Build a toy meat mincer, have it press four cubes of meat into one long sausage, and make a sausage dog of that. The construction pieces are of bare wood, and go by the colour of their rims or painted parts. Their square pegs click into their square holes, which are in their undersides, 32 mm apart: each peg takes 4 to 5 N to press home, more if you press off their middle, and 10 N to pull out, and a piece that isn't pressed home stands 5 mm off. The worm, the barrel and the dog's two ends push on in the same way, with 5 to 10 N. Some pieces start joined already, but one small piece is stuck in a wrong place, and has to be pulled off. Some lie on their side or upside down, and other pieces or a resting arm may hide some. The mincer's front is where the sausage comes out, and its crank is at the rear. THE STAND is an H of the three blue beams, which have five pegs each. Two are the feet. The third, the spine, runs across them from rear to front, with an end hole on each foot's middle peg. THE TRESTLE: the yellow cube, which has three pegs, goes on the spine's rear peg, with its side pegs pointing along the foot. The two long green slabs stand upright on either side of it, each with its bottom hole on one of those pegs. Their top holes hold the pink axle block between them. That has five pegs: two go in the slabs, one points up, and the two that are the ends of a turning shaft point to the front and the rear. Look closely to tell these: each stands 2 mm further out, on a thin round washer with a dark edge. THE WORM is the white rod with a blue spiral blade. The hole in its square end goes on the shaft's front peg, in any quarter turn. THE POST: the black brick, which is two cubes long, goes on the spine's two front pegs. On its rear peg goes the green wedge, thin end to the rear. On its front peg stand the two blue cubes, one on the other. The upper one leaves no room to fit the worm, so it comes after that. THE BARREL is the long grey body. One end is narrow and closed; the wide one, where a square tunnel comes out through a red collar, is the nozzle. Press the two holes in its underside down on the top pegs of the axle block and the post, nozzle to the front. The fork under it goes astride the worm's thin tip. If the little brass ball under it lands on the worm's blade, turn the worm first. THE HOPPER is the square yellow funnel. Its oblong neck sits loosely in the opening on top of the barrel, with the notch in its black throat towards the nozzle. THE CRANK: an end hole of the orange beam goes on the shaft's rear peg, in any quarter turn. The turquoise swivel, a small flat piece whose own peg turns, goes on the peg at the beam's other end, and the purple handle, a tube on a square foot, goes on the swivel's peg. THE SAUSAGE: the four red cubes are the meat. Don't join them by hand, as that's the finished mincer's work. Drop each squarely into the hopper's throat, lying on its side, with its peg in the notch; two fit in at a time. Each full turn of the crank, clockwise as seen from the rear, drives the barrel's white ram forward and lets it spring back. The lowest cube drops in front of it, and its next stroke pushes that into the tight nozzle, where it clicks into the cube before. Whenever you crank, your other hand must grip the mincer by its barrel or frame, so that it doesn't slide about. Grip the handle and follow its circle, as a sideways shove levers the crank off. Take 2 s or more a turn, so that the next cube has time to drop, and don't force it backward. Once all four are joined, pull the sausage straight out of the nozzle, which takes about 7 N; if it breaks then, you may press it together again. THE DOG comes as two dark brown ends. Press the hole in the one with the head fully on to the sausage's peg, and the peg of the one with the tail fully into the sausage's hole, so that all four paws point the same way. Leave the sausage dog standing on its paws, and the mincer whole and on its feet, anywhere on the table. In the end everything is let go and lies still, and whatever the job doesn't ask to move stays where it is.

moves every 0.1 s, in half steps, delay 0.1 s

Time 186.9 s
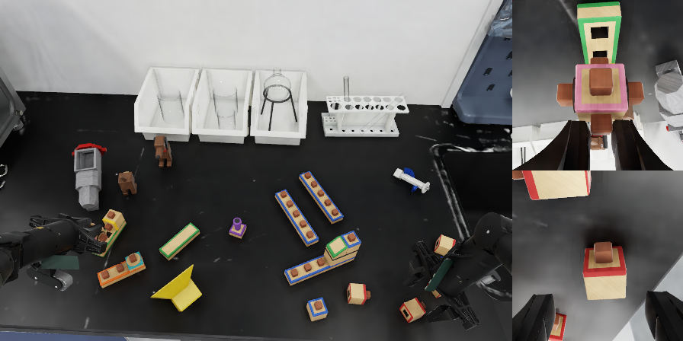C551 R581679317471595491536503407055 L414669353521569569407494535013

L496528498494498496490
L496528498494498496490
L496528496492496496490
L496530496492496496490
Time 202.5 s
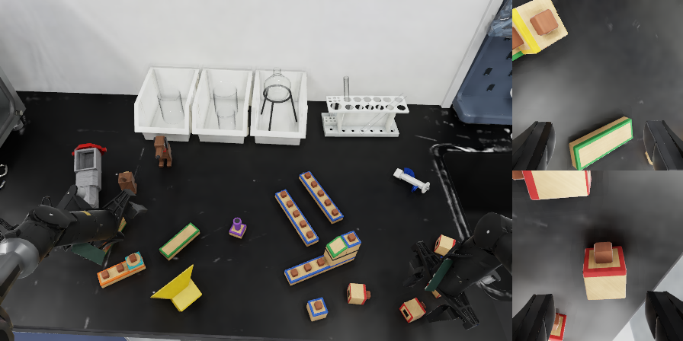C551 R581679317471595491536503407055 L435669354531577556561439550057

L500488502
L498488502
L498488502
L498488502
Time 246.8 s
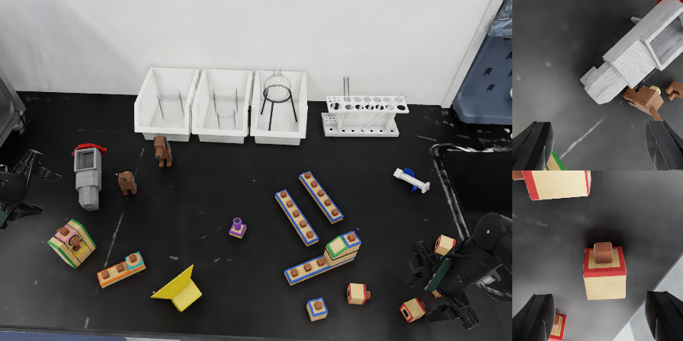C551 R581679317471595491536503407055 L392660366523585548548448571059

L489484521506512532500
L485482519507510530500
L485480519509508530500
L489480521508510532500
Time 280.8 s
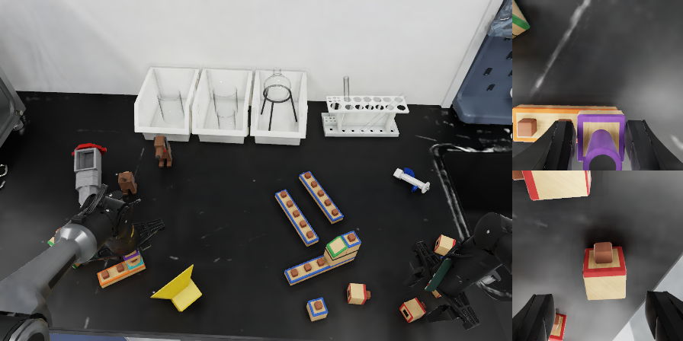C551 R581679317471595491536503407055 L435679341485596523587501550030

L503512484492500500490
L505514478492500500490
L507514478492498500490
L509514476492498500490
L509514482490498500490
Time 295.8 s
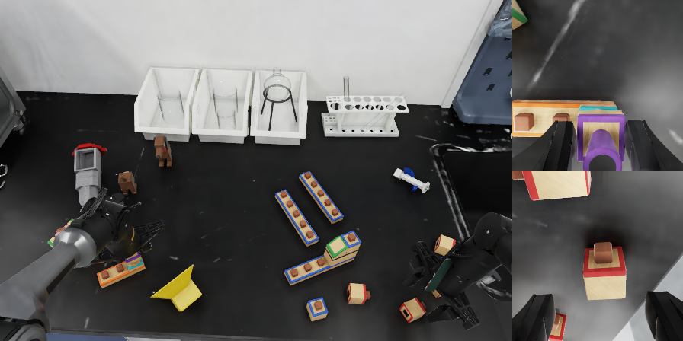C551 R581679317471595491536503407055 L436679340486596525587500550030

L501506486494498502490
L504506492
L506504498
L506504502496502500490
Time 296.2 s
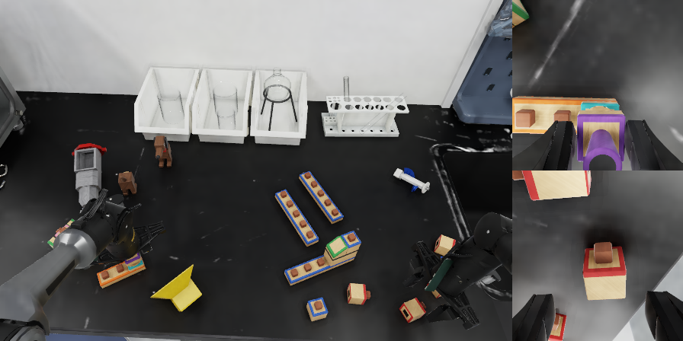C551 R581679317471595491536503407055 L436679339486596524586500550030

L502504506
L496504508
L492504508
L488504507
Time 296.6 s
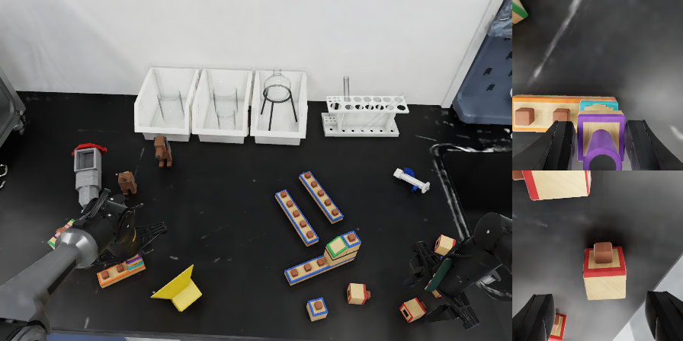C551 R581679317471595491536503407055 L436679339486596523587501550030

L486504505498498500490
L488504501
L488504497
L492504494
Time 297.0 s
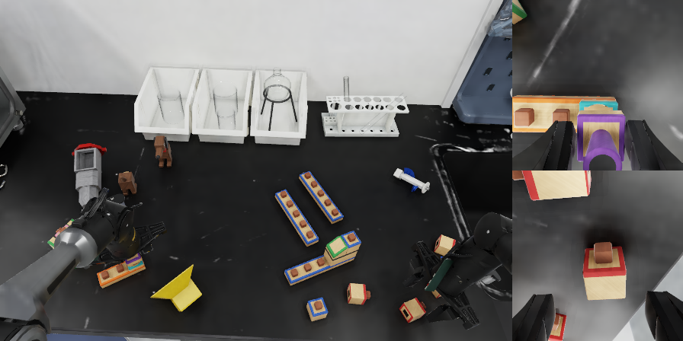C551 R581679317471595491536503407056 L436679339486596523587500549030

L494504492
L498504492498500502490
L500504494496502502490
L500504496
L500504500496500502490
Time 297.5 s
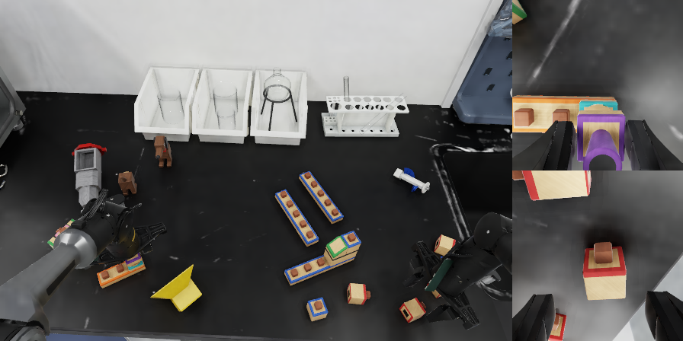C551 R581679317471595491536503407056 L436679339487596524587500549030

L498504502496498502490
L498504504
L494504504
L492504504
L490504502
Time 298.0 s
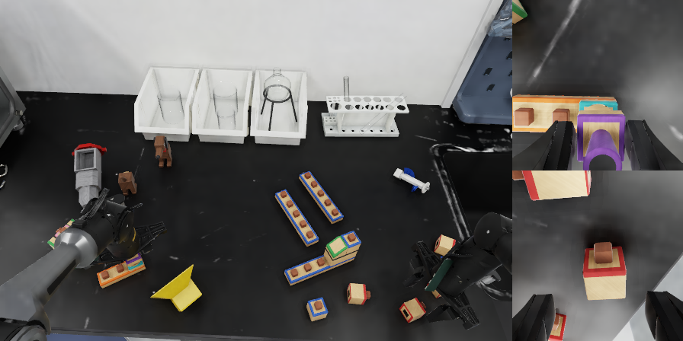C551 R581679317471595491536503407056 L436679339486596524587500550030

L488504503
L490504500498502500490
L490504498
L492504496
L494504496498498502490
L494506498
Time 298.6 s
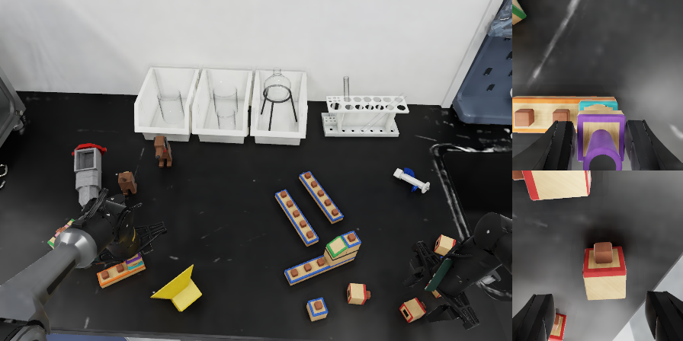C551 R581679317471595491536503407056 L436679339487596524587500549030

L496506498
L494506498
L494506498
L494506498
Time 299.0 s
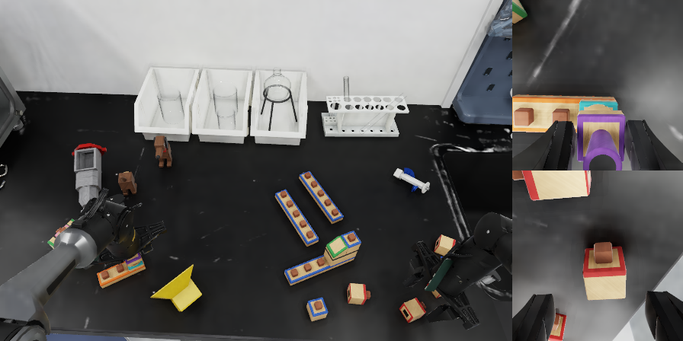C551 R581679317471595491536503407056 L436679339487596524587500550030

L494506498
L494506498
L494506498
L496504498
L496504498
L496504498
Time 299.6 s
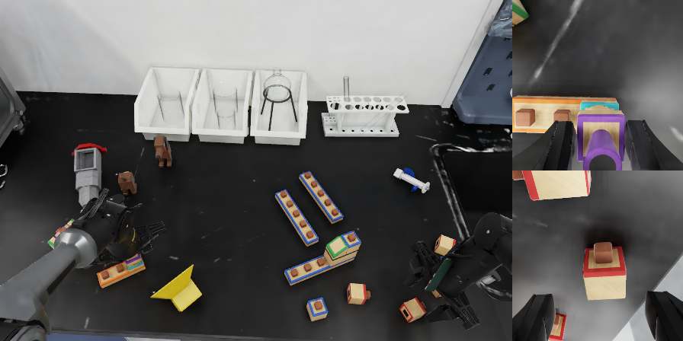C551 R581679317471595491536503407056 L436679339486596524587500550030

L496504498
L498504498
L498504498
L498504498
L498504498
L498504498
L498504498
L498504498
L498502500
L498500502
L494498504
L492498508
L488500509
L486500507
L492492502500500498490
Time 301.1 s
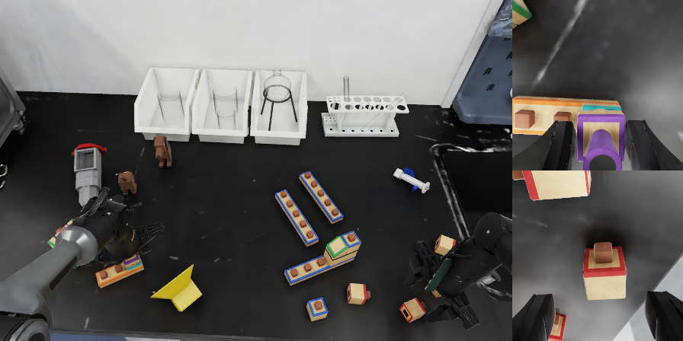C551 R581679317471595491536503407056 L434681339485597521586502550030

L496486498
L502486496
L506486496504502498490
L510486496
L514486497504504498490
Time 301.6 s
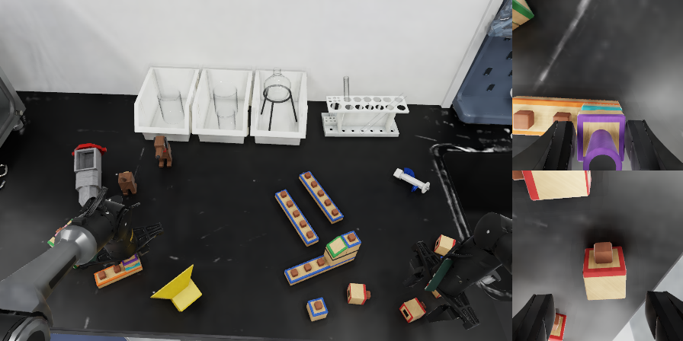C551 R581679317471595491536503407056 L434681339485597521586502550030

L514486501
L514486505
L512486507502500500490
L511486512
L507486514
L505486514506500498490
L500484510506500498490
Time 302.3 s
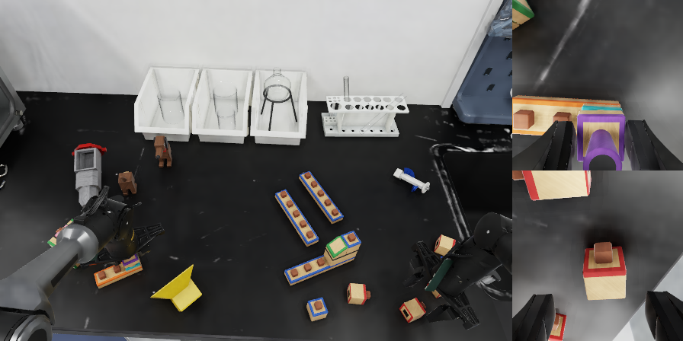C551 R581679317471595491536503407056 L434681339485597519586504550030

L498484508506502498490
L500484504506504498490
L502484500506504498490
L504486500506502498490
L506486498506500496490
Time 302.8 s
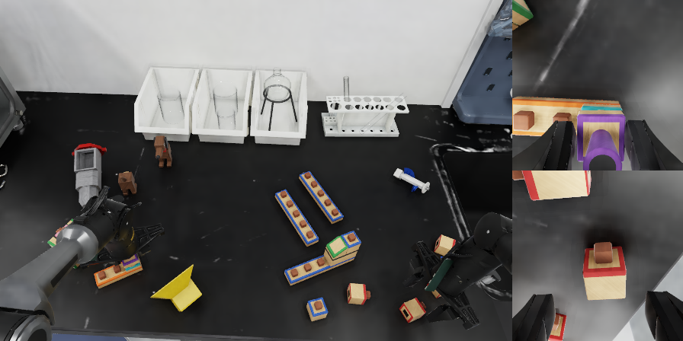C551 R581679317471595491536503407056 L434681339485597520587504549030

L508484498506498496490
L512484499504496498490
L510484502
L510484504
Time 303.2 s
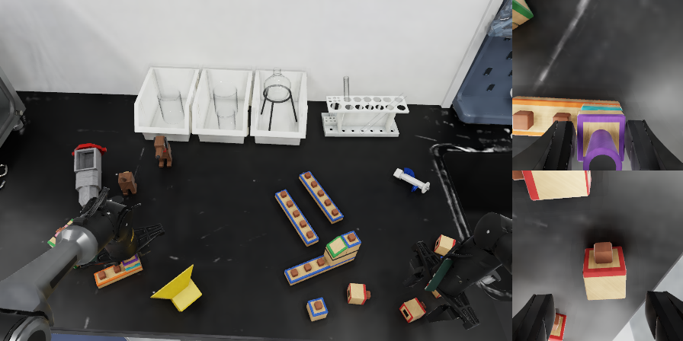C551 R581679317471595491536503407056 L434681339485597520586503551030

L510484508504502498490
L508484510504504498490
L506484510504506498490
L507484512504506498490
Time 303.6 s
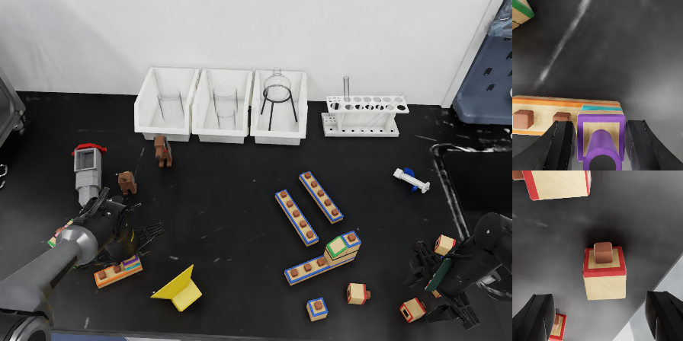C551 R581679317471595491536503407056 L434681339485597520586503550030

L504484510506502498490
L502484508506500498490
L504486506
L506486504
L506486504
L504486504
L506486504
L506486504
L504486504
L504486504
L506486504
L506486504
L504486504
L504486504
L506486504
L506486504
L506486504
L506490502
L506492500502500496490
L504500496
L506504492500500496490
L505510488
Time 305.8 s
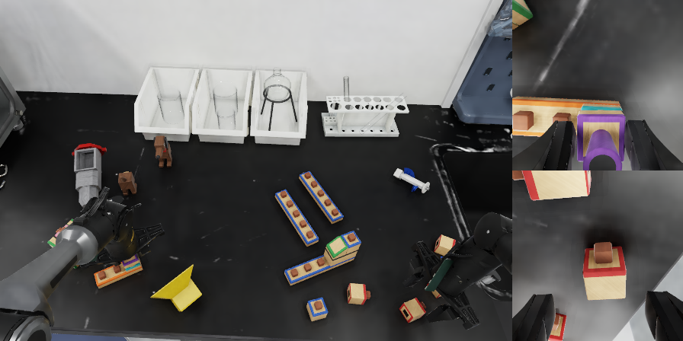C551 R581679317471595491536503407056 L434681339485597521587503550030

L503514486498500496490
L503518484496500496490
L503522480494500496490
L505528478492502496490
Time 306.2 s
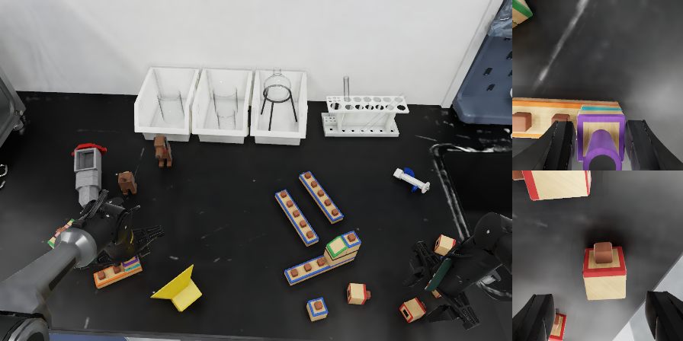C551 R581679317471595491536503407056 L434682339485597522587502550030

L505532474490502494490
L505530476490502496490
L505530476490500496490
L505524482492502498490
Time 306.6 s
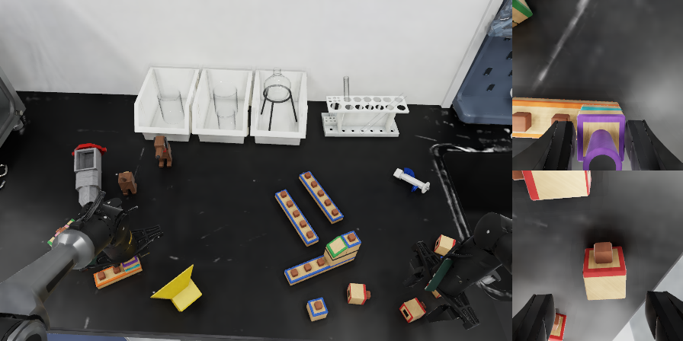C551 R581679317471595491536503407056 L434682339486596523587500550030

L505518486494502498490
L504510494498504498490
L504504502502504498490
L504500504
L504496508504504498490
L504498506
L504498506
L506498506
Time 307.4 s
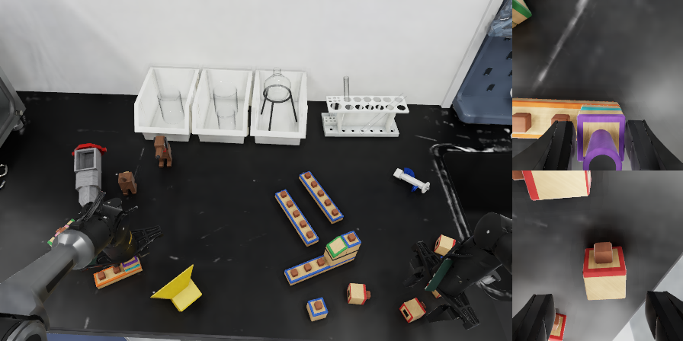C551 R581679317471595491536503407056 L434682339487596523587501549030

L506498506
L506498506
L504498506
L504498506
L504498506
L504498506
L504498506
L506498506
L506498506
L504498506
R500494506504498500500 L504498506
R503486514508494500500 L504498506
R502470538518486497500 L506498506504502498526
R503456558526478495500 L506498506504502498526
R499446570530472491500 L504496506504502498521
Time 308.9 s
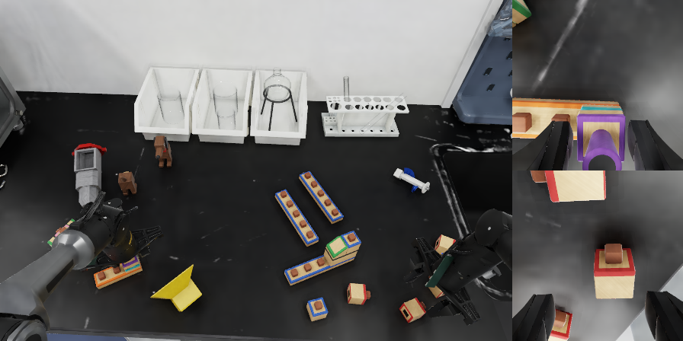C551 R582676321472596497541509409056 L434683338486597521587502549052

R495446572532466490500 L505484512508502498500
R497460556524472491500 L507480514510502498500
R495464558522470491500 L509468512510502498500
R493462564523468489500 L508454510510502498500
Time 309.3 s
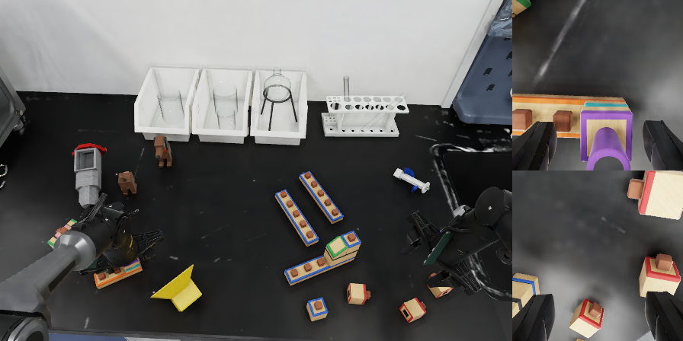C551 R581669332475597506555519419056 L434684337486597520587502549055

R494470552520474491500 L508454510510502498500
R491468557522472489500 L512436505510502498500
R487468565525466487500 L516418503510502498500
R480466575527460485500 L518408501512502497500
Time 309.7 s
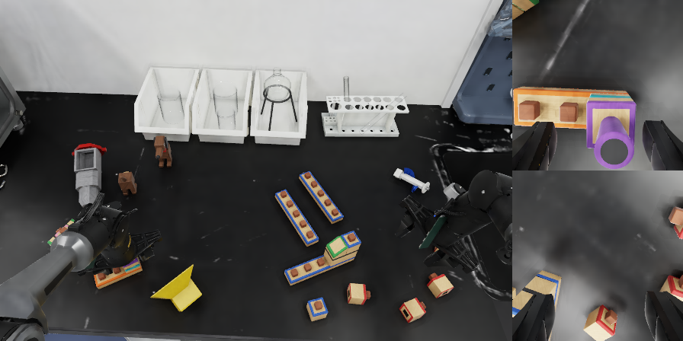C551 R579665340478597512568524431056 L434679336486597520587503549055

R476468577527456485500 L516410501512502497500
R485476555521470487500 L514432505510504498500
R484478549520472489505 L512446507510504498500
R484478549520474489505 L510456510510504498500
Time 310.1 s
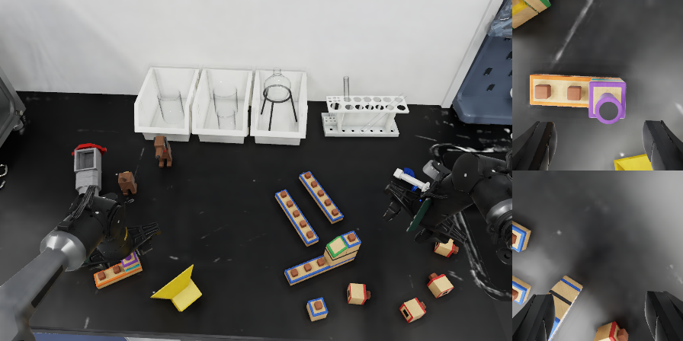C551 R575663349480597516582525448058 L435672334486597519587503549055

R482476551522472489500 L511458512510504496500
R488478537518480491500 L511462514512504495500
R492478532516484491500 L509464514512504497500
R492478534518486491500 L507466514512502497500
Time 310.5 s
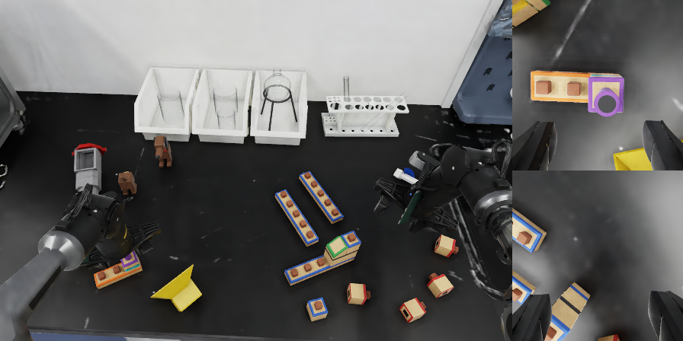C551 R573663354482597518588524459060 L436671334487597519587502549055

R490478535518486493500 L507468514510502498500
R490476533518486493500 L507468514510502498500
R492474534518486493500 L507468514512502497500
R493474530516490495500 L507468514512502497500
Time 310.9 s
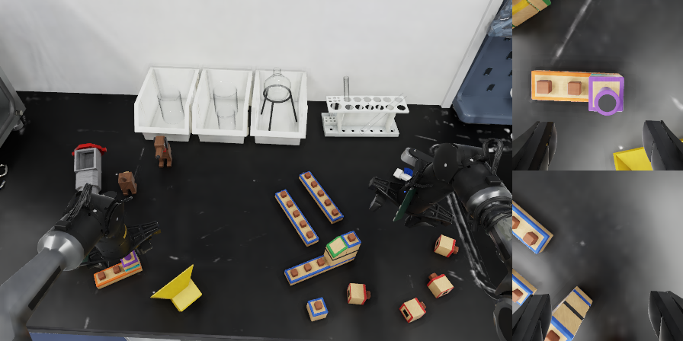C551 R571663356483597519591523467060 L436670334487597519587502549055

R493474528516490495500 L507470514512502497500
R493476528516490495500 L507470514512502497500
R495474524516492495500 L507470514510502498500
R497474520514494495500 L507470514512502497500
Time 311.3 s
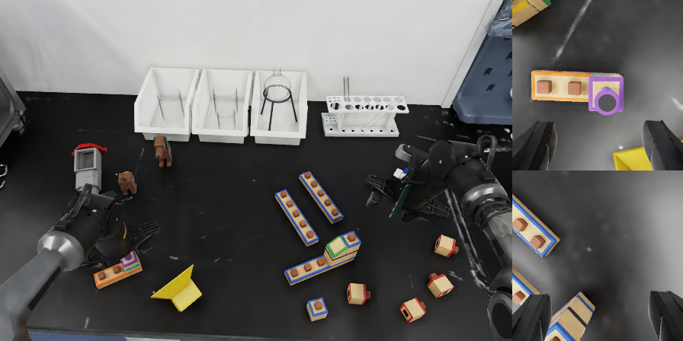C551 R570663358483597519593522471060 L436670334487597519587502549055

R499474518514496497500 L507470514512502497500
R501474516514498497500 L507470514512502497500
R501474516514498497500 L507470514510502498500
R501474516514500497500 L507470514510502498500
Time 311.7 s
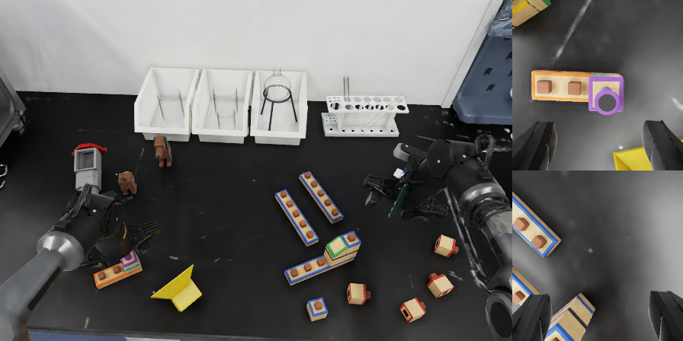C551 R570663359483597520594522472060 L436670334487597519587502549055

R501474516514500497500 L507470514512502497500
R501474516514500497500 L507470514512502497500
R501474516514500497500 L507470514512502497500
R501474516514500499500 L507470516512502497500
R501476514512500499500 L507472514510502498500
R501476512512500499500 L507476514510502498500
R501476512512500499500 L507478514508502498500
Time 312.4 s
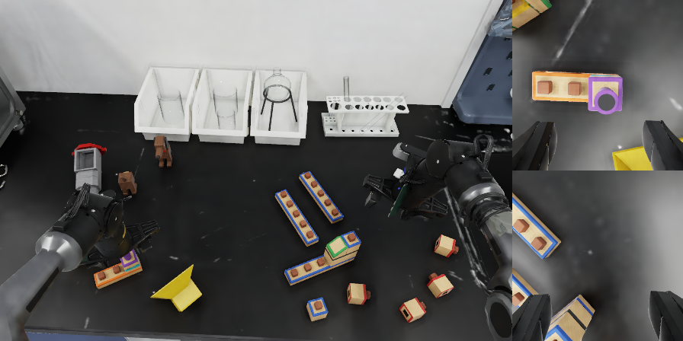C551 R570663359484597520594522473060 L436669334487597520587502549055

R501476512512500499500 L507478512508502498500
R501476512510500500500 L507478512508502498500
R501476512510500500500 L507480512508502498500
R500480510510500500500 L507480512508502498500
R500480510510500500500 L507480512508502498500
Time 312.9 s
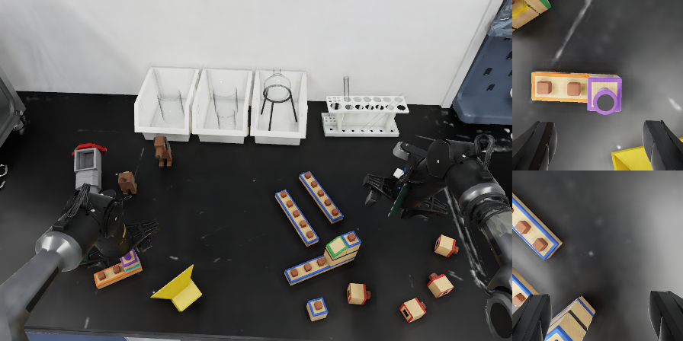C551 R570663359484596521594522473060 L436669334487597521587501549055

R500480510508500500500 L507480512508502500500
R500484508508500500500 L507480512508502500500
R500484508508500500500 L506482510506502498500
R500484508508500500500 L504484510506502498500
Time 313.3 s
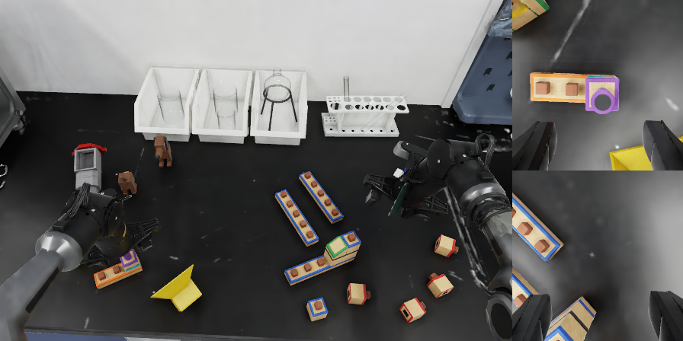C551 R570662360484596522594522473060 L436669334487597521587501549055

R500484508506500500500 L502484508506502500500
R500484508506500500500 L502486508
R500484508506500500500 L502486508
R500484508506500500500 L502486508
R500484508506500500500 L502486508
R500486506506500500500 L502486508
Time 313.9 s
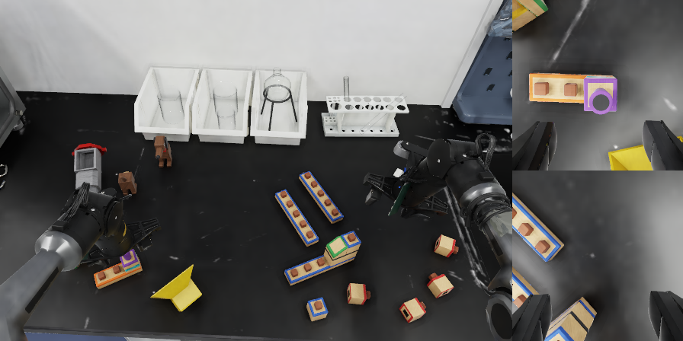C551 R570662360484596522594522473060 L436668335487597522587500549055

R500486506506500500500 L502490506
R500488506 L500494504
R500488506506500500500
R500486506506500500500
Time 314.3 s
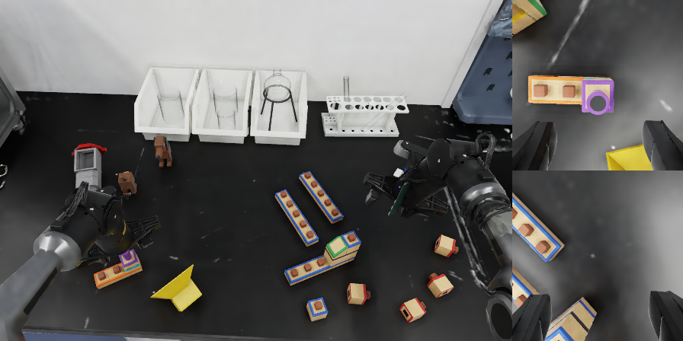C551 R570662360484596523594522473060 L437667335488596523588499548055

R500486506506500500500
R500488506
R500488506
R500488506
R500488506
R496486510508496498500
R493488514508492498500
R483490525510482494500
R474492535512472489500
R464500544513464485500
